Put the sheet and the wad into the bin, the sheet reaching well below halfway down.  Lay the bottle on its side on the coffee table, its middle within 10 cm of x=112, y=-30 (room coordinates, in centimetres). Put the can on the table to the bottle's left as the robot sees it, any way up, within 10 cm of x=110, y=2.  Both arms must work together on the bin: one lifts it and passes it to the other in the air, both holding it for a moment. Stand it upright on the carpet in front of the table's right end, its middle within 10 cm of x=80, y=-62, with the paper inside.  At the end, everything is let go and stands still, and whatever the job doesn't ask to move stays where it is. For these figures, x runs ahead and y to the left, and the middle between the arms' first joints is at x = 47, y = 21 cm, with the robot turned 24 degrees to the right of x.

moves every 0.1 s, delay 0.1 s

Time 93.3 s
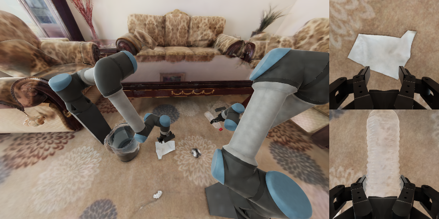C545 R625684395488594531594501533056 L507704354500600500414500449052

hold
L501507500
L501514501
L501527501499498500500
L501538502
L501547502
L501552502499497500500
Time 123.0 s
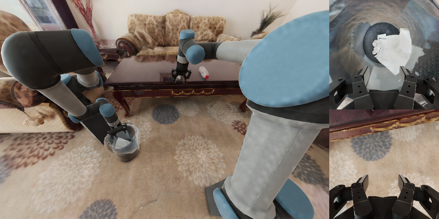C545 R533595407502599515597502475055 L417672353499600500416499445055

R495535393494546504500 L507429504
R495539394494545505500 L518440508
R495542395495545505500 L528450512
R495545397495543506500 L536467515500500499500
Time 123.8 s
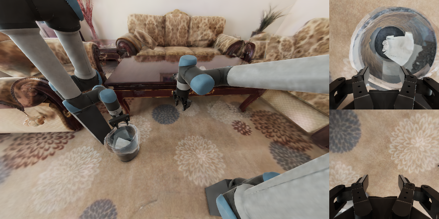C545 R531615359501600505558504418055 L430654358500600500416500445055

R496538425499524504500 L537505513
R497533435499518503500 L532506512
R497529443500514503500 L528506511
R497524454500509502500 L523505509
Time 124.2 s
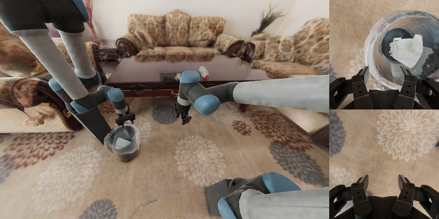C545 R531623344499600504544504410055 L437655361500600500416500445055

R498519462500506501500 L519504507
R498514473500503501500 L514503505
R499509481 L510502504
R499505488 L507501503
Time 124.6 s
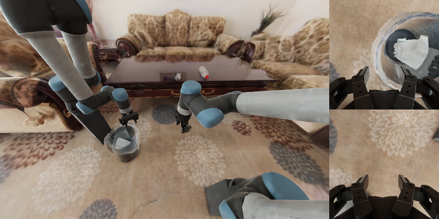C545 R531628335498600504539504408055 L442656363500600500416500445055

R499503493 L504501502
R499501497 L502501501
hold
hold
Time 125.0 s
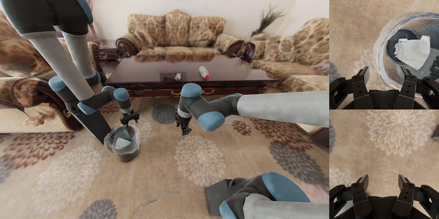C545 R531628334498600504539505408055 L442656363500600500416500445055

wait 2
L502509501
L503518502
L504533502
L504545503
L503552502
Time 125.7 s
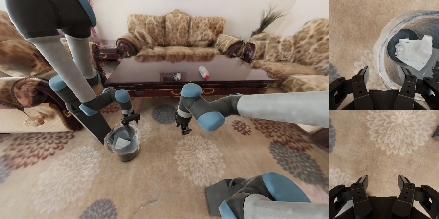C545 R530628334498600504539505408055 L443662363500600501416500445055

L502555502
L501550501
L501545501
L500535500
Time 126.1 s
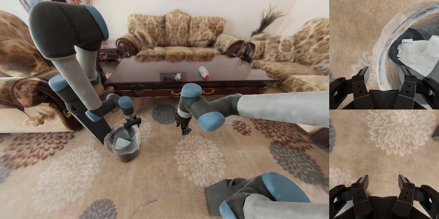C545 R530628334498600504539505408055 L444674364500600501416500445055

L500527500
L500518500
L500512500
L500506500499500500460
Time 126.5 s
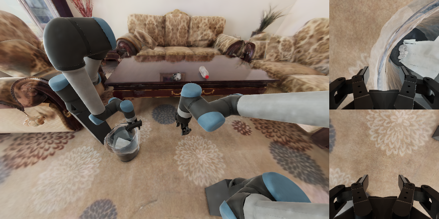C545 R530628334498600504539505408055 L444680364500600501416500445055

L500503500499500500460
L500501500499500500460
hold
L500500499499500500460
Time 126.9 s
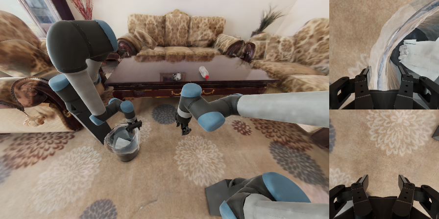C545 R530628334498600504539505408055 L444681364500600500416500446024

L500499499500500500469
L500499499500500500483
L500499500500500500485
L500499500500500500490
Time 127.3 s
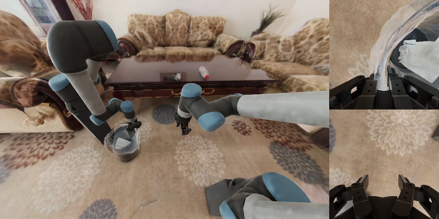C545 R530628334498600504539505408055 L444681364500600500416500446006

L500499500500500500494
L500499500500500500494
L503491500500500500494
L505483501
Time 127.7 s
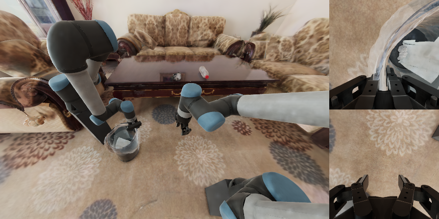C545 R530628334498600504539505408055 L444681364500600499416500445006

L513468504500497500494
L520455506500495500495
L534446510500484500495
L545440514500474500494
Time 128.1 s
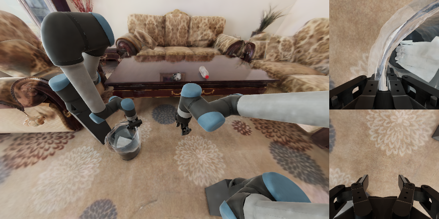C545 R530628334498600504539505408055 L448672365500600500419499441006

L555446516499464500494
L561453518499458501494
L563465519498454501494
L564474519498452501494
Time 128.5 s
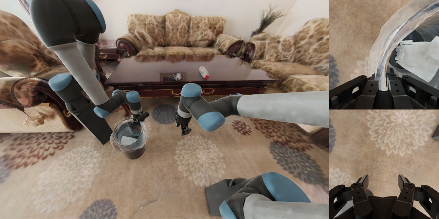C545 R530628334498600504539505408055 L462661370499600499442498418006

L564482519498451500494
L565487519498451500494
L565491520498451500494
L566494520498451500494
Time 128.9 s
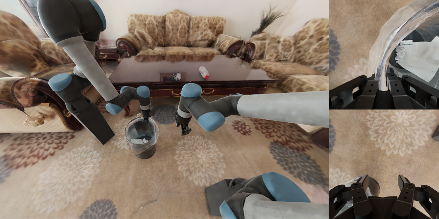C545 R530628334498600504539505408055 L475658374500600497474497403006

L567495521498451500494
L569496521498452500494
L566496520498458500494
L563496519499463500494
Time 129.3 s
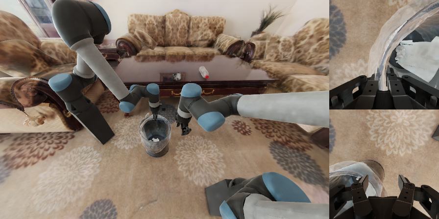C545 R530628334498600504539505408055 L491657379502600496514496401006

L554497517499472500494
L547497514499479501494
L535498511499487500494
L527498508500492500494
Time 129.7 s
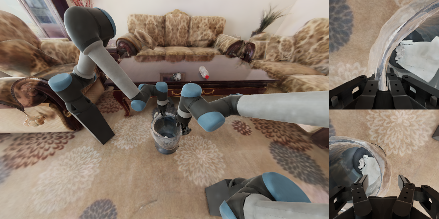C545 R530628334498600504539505408055 L504656383502600495536495407006

L517498505500496500494
L510499503
L505499502
L503499501
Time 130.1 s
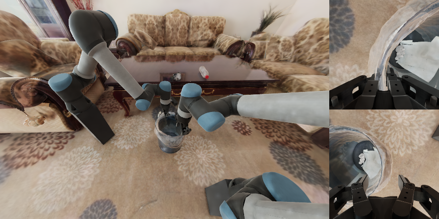C545 R530628334498600504539505408055 L508656384503600495539495408006

hold
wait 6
R500508499
R499516499
R498529498
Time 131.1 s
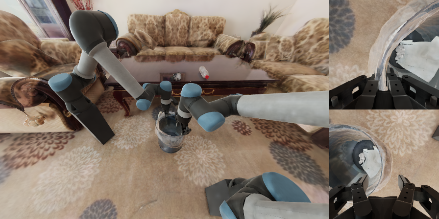C545 R530630334498600504539505408055 L508656384503600495539495408006

R498540497
R498548497
R498554498
R499553499
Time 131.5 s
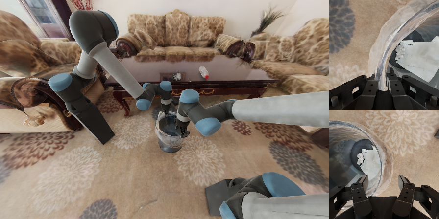C545 R530638333498600504539505408055 L508656384503600495539495408006

R499551500
R499544500
R499538500
R500530499
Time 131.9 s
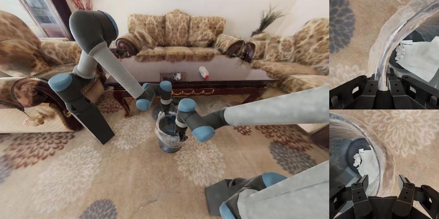C545 R530650334498600504539505408055 L508656384503600495539495408006

R500523499
R500516499
R500511499
R500506499501500500460
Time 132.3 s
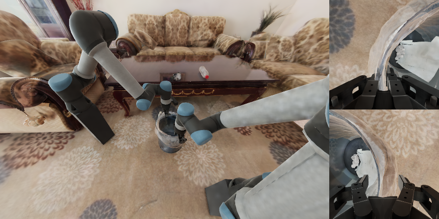C545 R529655334498600504539505408055 L508656384503600495539495408006

R500503499501500500460
R500501498500500500460
hold
R500501498500500500460
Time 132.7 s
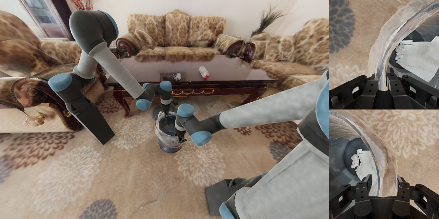C545 R529656334498600505539505408021 L508656384503600495539495408006

R500501499500500500473
R500500499500500500485
R500500499500500500485
R500500499500500500494
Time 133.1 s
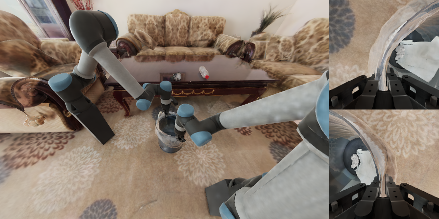C545 R529656334498600505539505408006 L508656384503600495539495408006

R500500499500500500494
R500500499500500500494 L500500500500500500539
L500499500500500500539
L500499500500500500539
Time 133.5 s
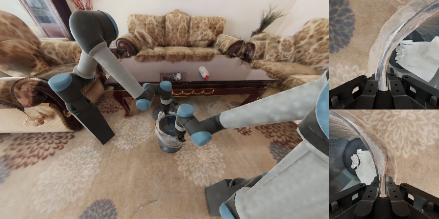C545 R529656334498600505539506408006 L508656384503600495539495408006

L500498500500500500539
L500487500500500500533
L500476500500500500518
L500458500
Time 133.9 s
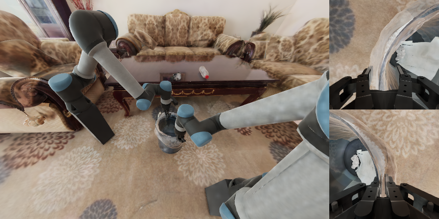C545 R529656333498600505539505408005 L508653384503600495539495408045

L499443500
R509500503 L497430501
R518500505 L496420501
R534501509 L487421501
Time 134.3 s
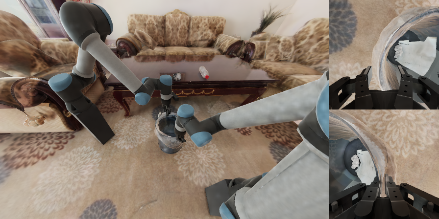C545 R530656333498600505539505408005 L508641384503600495539495408045

R548501512 L480425501
R565502515 L471437502
R579503518 L465449502
R589503519 L464462502
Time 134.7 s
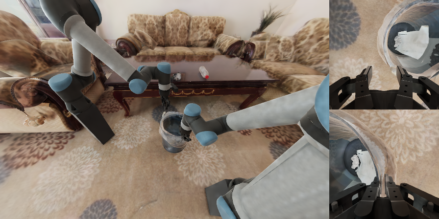C545 R543657336498600505539505408005 L503624385503600495539494408045

R596504520 L465472501
R599504521 L471481501
R601504521 L476487500
R602504521 L484492500
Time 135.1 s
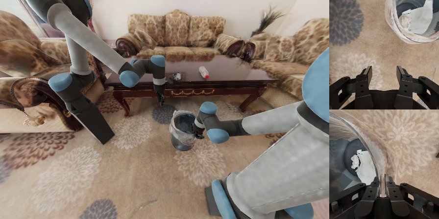C545 R566658342498600504539505408005 L496617385503600495539494408045

R603504521 L490495500
R603504521 L494498500
R603504521 L496499499
R603505520 L497500499
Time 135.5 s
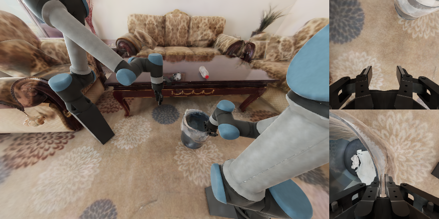C545 R593659348498600505539505408005 L494616385503600495539494408045

R604505521 L498500499
R604505521
R604505521
R604505521
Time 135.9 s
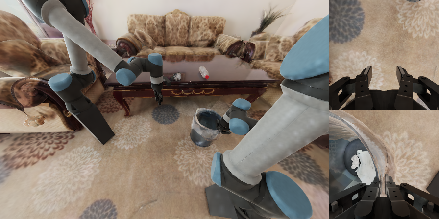C545 R614660353498600505539505408005 L493616385503600495539495408045

R605505521
R605505521
R605506521
R605506521
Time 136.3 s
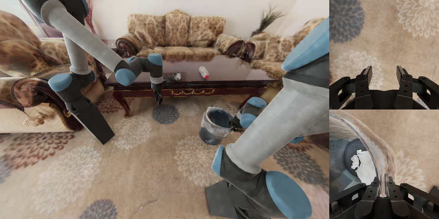C545 R639661358498600505539505408005 L493616385502600495539495408045

R604506520
R603506520
R603506520
R597509519
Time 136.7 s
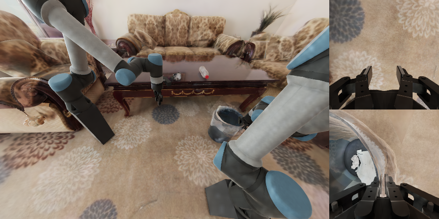C545 R666662364498600505539505408005 L493616385502600495539495408045

R592513518
R579521515
R568529513
R552534510
